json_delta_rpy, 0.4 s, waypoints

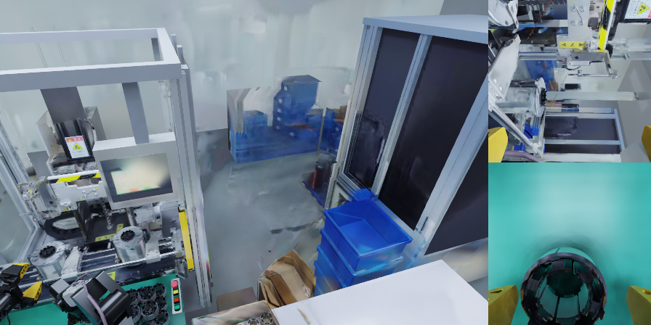R 289 -12 47, 34 -1 -94, 1 -100 1, 77. L 327 121 281, 90 -44 -3, 3 -1 100, 94. Camera -448 -399 1104, 81 -24 -53, -29 -96 0

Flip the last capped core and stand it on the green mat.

{"right": {"position": {"x": -2.7, "y": 2.1, "z": 48.0}, "rotation": {"roll": 0.8, "pitch": 1.1, "yaw": -0.6}, "grip": 0.83}, "left": {"position": {"x": 0.5, "y": 0.0, "z": 1.3}, "rotation": {"roll": 0.1, "pitch": -0.1, "yaw": 0.3}}}
